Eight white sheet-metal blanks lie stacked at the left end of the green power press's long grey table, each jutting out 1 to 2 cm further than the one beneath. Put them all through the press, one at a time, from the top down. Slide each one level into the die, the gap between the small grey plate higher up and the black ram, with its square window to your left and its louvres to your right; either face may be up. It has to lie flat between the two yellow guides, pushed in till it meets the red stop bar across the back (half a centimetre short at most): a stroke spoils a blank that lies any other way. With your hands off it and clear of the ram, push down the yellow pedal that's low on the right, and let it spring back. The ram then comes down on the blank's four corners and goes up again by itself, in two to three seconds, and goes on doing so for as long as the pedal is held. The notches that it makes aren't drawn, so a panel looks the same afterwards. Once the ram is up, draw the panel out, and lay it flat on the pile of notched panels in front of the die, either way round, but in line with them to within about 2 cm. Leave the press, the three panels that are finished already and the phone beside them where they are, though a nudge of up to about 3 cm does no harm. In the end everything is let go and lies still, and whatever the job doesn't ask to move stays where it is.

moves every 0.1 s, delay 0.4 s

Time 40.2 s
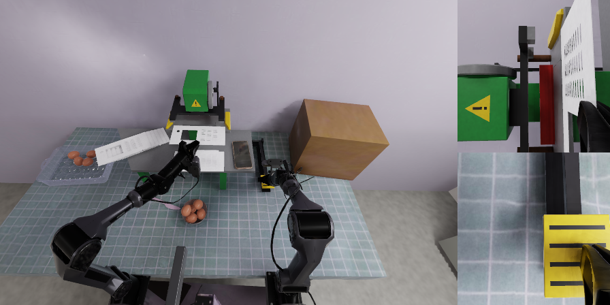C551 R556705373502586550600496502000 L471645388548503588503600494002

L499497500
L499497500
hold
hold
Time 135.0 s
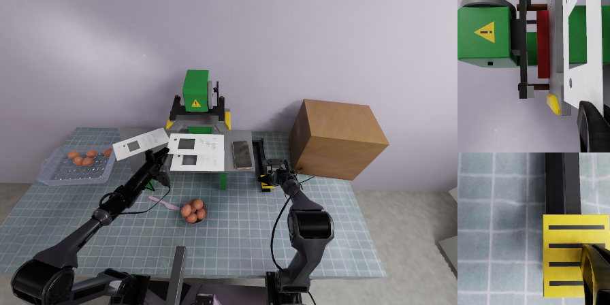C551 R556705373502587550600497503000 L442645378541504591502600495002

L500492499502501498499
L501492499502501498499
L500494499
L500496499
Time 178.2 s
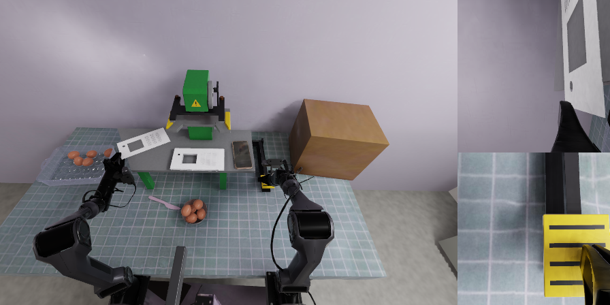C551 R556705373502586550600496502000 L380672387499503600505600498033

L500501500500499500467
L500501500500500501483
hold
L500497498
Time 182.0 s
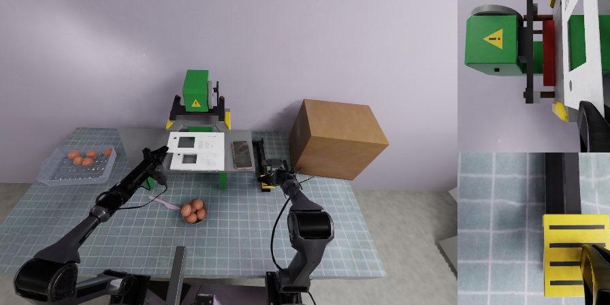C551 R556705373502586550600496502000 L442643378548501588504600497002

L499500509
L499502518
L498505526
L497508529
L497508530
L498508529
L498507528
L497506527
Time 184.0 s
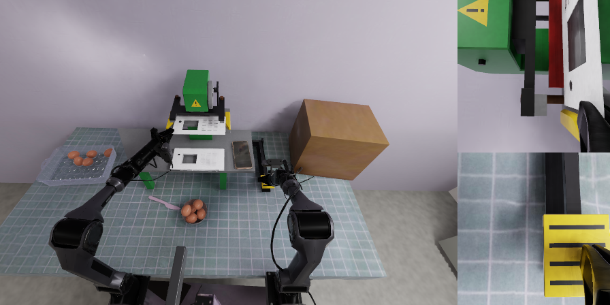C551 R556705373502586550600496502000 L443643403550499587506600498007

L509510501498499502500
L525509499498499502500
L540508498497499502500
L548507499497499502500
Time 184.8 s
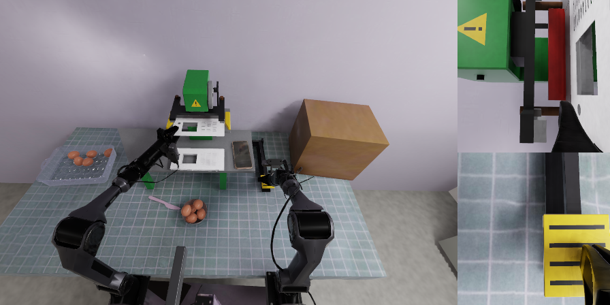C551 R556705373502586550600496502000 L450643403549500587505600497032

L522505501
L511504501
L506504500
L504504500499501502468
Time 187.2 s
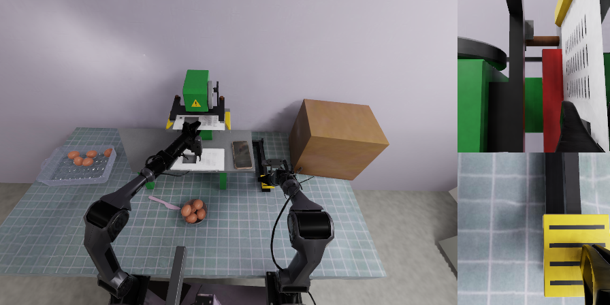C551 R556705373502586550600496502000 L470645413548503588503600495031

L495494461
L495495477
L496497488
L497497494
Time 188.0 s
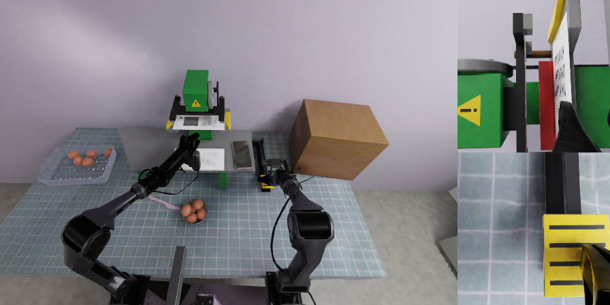C551 R556705373502586550600496502000 L470646395549503587502600495032

hold
hold
hold
hold
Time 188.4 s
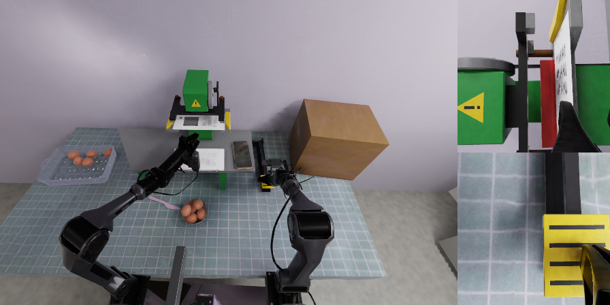C551 R556705373502586550600496502000 L470645394548503588503600495032

R500512500
R500524500
R500533500
R500539499
R499538497
R499541492495500501500
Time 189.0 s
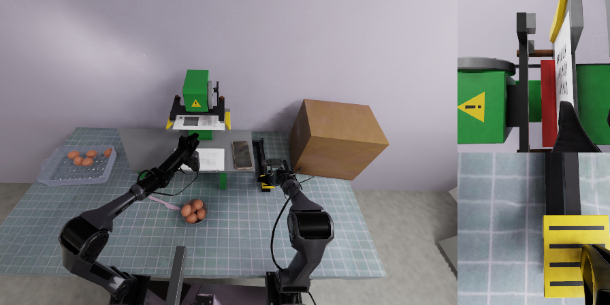C551 R556705374502586551600496502000 L470645394548503588503600496032

R498537488493500501500
R498532486492500500500
R498511485492500500500
R498491484492500500500
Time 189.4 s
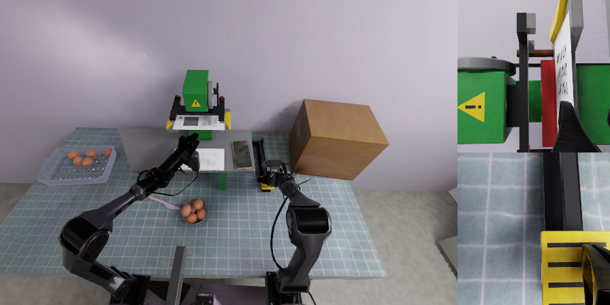C551 R557709377503582557600496502000 L470645394548503588503600496032

R498483484492499500500
R499483485492499500500
R499495487493500500500
R501496495
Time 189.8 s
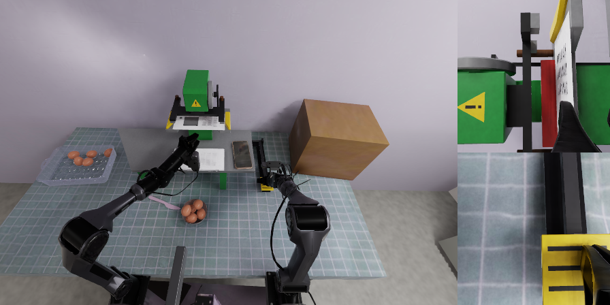C551 R556710378503582557600496501000 L470645394548503588503600496032

R501498499
hold
hold
hold
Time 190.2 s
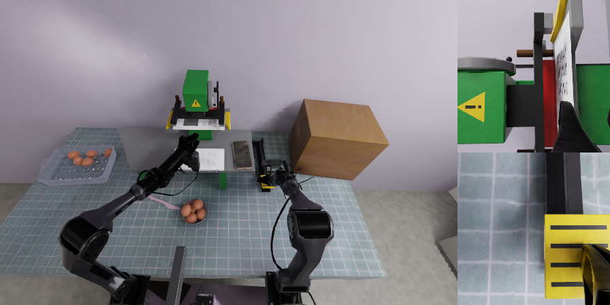C551 R556705373502586551600496502000 L470645394548503588503600496032

hold
hold
hold
hold
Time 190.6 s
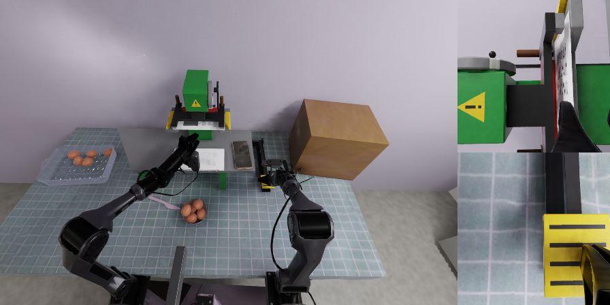C551 R556705373502586551600496502000 L470645394548503588503600496032

hold
hold
hold
hold
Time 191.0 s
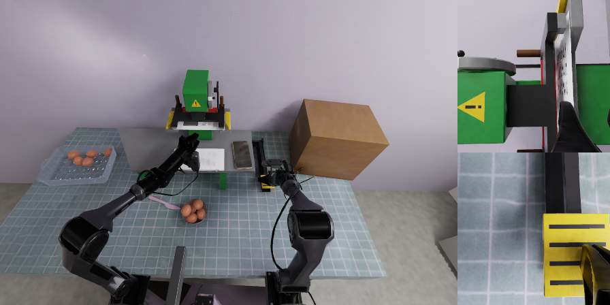C551 R556705373502586550600496502000 L470645394548503588503600496032

hold
hold
hold
hold
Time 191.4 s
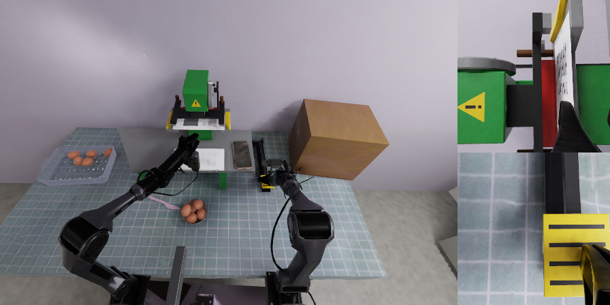C551 R556705373502586550600496502000 L470645394548503588503600496032

hold
hold
hold
L499500506
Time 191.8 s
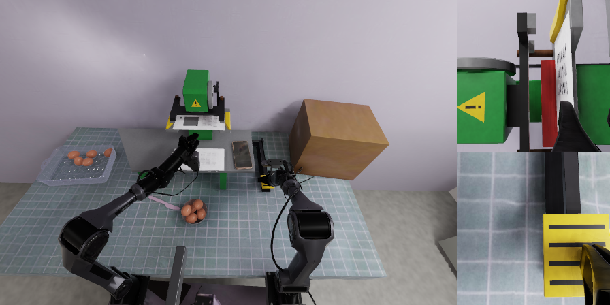C551 R556705373502586550600496502000 L470645394548503588503600496032

L498500512
L497500524
L497502535
L498505537
L500507534
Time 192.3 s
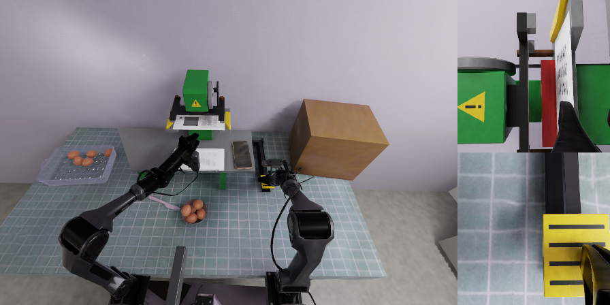C551 R556705373502586550600496502000 L469644394548502588503600496032

L501507524
L501507517
L500507511
L498506508
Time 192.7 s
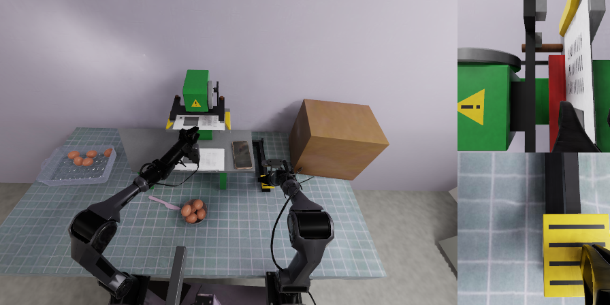C551 R556705373502586550600496502000 L469643404549500587504600497032

L498506506498499501468
L497506506498499501468
L497506506498499501483
L497505505
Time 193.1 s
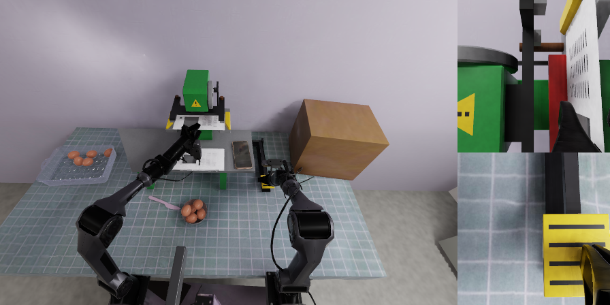C551 R556705373502586550600496502000 L470643408549501587504600497032

L498504500
L499502495499500500500
L500502479500501500499
L501501463
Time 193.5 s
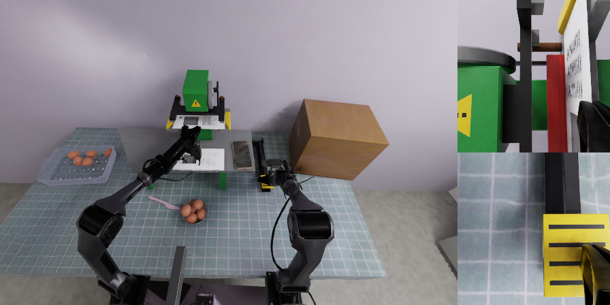C551 R556705373502586550600496502000 L470644408549502587504600496002

L503499443
L504498431501502500499
L503501428
L501504429
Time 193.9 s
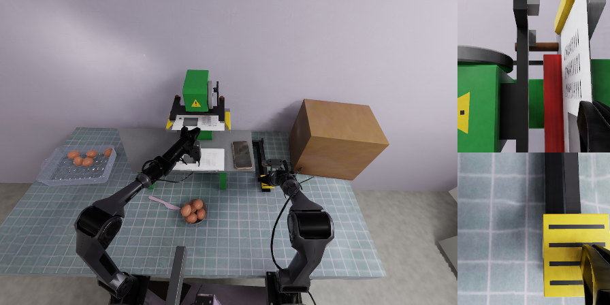C551 R556705373502586550600496502000 L470645405549503587504600495002

L500518441
L499531453
L498540467
L497540476503499498499
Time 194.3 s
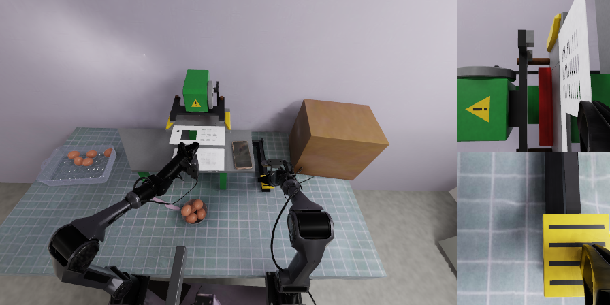C551 R556705373502586550600496502000 L471645386550503586503600494002

L497531485504500498499
L499526492503500498499
L501515499503501498499
L501506504503500498499
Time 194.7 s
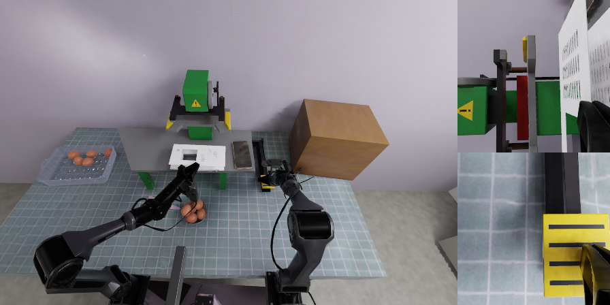C551 R556705373502586550600496502000 L471658368551506586501600492002

L501503509
L500501513
L500500513
L500499511
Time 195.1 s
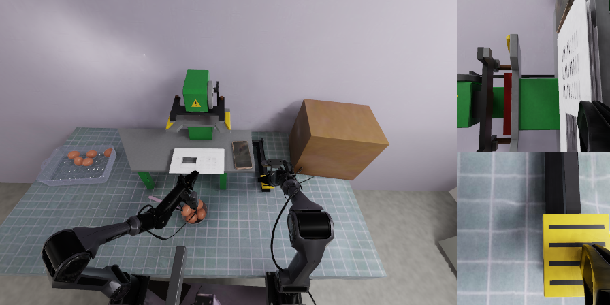C551 R556705373502586550600496502000 L470666366551503586503600494002

L501499506
L501499504
L501499502500501500532
L501499502501501500532
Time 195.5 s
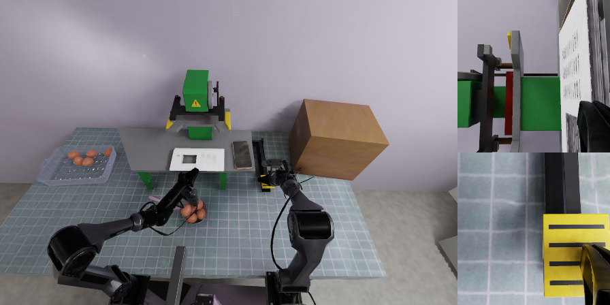C551 R556705373502586550600496502000 L470666369550502586504600496002

L500499497500501500522
L498506491
L496507481498500502500
L495506471
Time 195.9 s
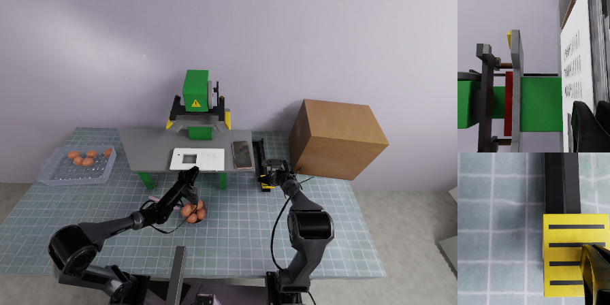C551 R556705373502586550600496502000 L470666370551502586504600495011

L495502472
L495498478
L496498487
L498499492
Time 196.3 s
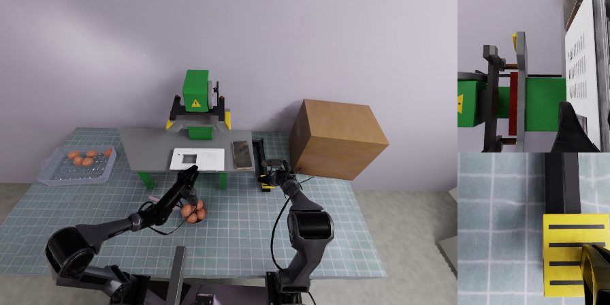C551 R556705373502586550600496502000 L470664369551500586505600497033

L499499495
L499499496
L499499497
L499499497
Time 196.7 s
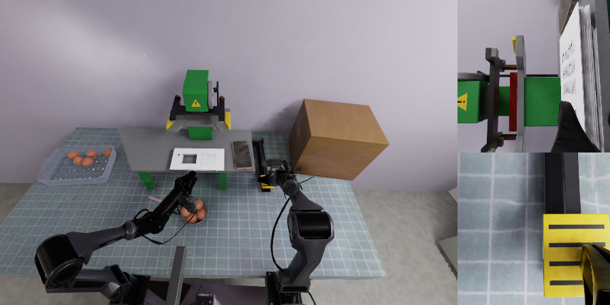C551 R556705373502586550600496502000 L469665361551502586504600496033

L500500497
hold
hold
hold
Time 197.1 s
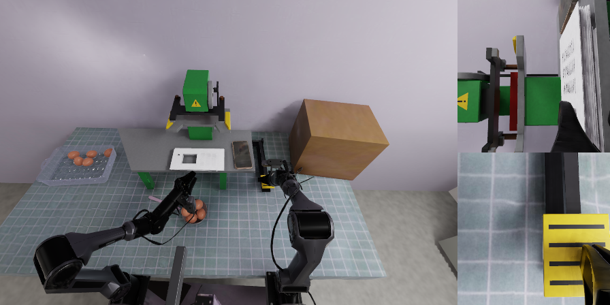C551 R556705373502586550600496502000 L469665361551502586503600496033

hold
R500496498 L499499494
R500492496 L499499488
R500484491500500500514 L494497477
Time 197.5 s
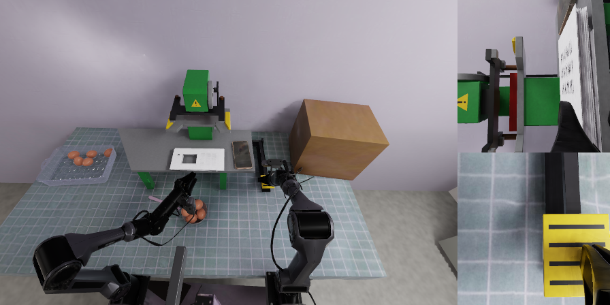C551 R556705373502586550600496502000 L469665360551502586503600496033

R500478487500500500514 L489495469
R501475484499500500526 L486494472500499499507
R501474482499500500517 L486494478499499500507
R501480485499500500518 L491497488
R501485489499500500511 L497501495
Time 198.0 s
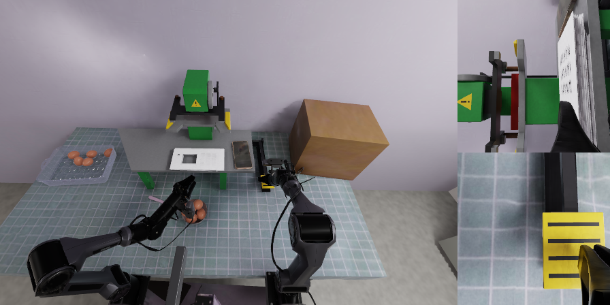C551 R556701372502586551600496502008 L468664355552501586503600496033

R500493495499500500506 L500504499
R500498498 L502504499
L502504499
L502504499
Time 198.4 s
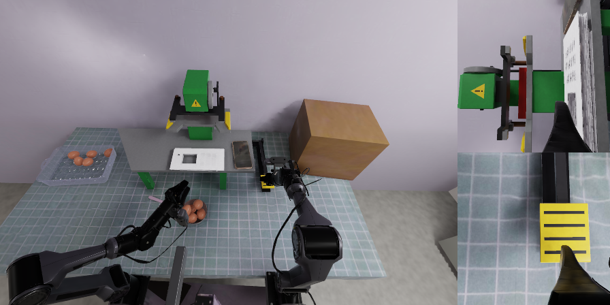C551 R556693367502586551600496502036 L463661348550500586505600497040

L501503500
L501502500
hold
hold
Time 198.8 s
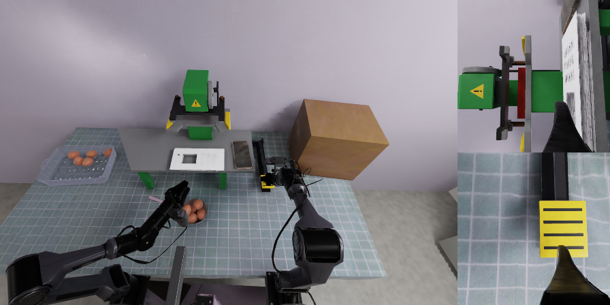C551 R556692366502586550600496502040 L463662348551501586504600497040

hold
hold
hold
hold
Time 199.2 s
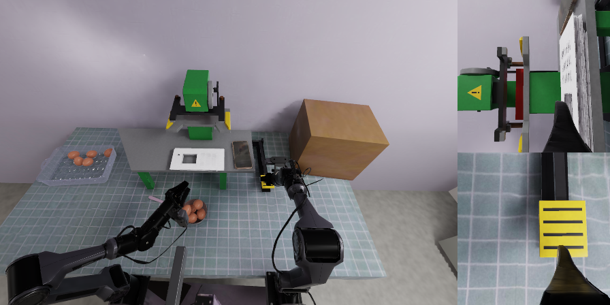C551 R556692366502586550600496502040 L464662348551502586504600496040

hold
hold
hold
hold
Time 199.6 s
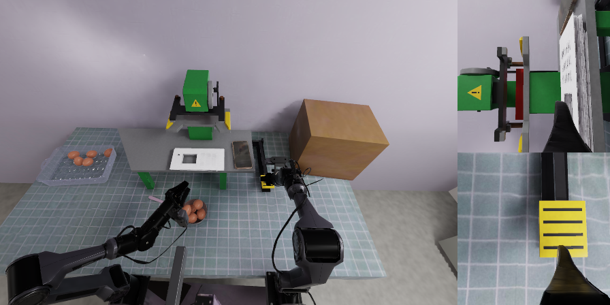C551 R556692366502586550600496502040 L464662348551502586504600496040

hold
hold
hold
hold
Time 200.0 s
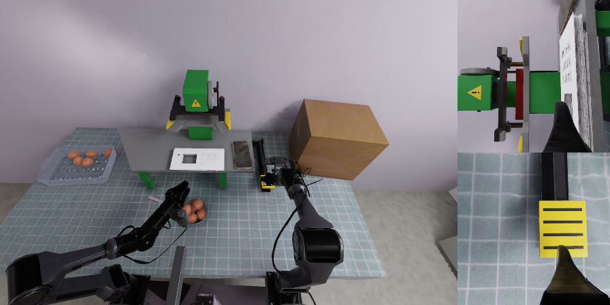C551 R556692366502586550600496502040 L464662348551502586504600496040

done
